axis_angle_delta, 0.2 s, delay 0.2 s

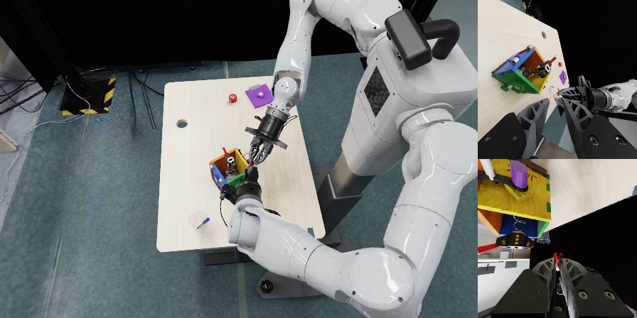R 342 -17 209, 50 72 -49, -79 61 8, 7. L 364 31 228, -9 -87 -48, -26 -45 86, 22. Camera 428 470 1071, -4 -50 -86, -100 9 0

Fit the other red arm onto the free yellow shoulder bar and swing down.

right position: 0.0 0.0 0.0; rotation: -0.95 -0.23 -0.20 0.1; gripper: 0.0
left position: -0.1 -1.0 -0.6; rotation: -0.92 0.38 -0.13 0.2; gripper: 2.2
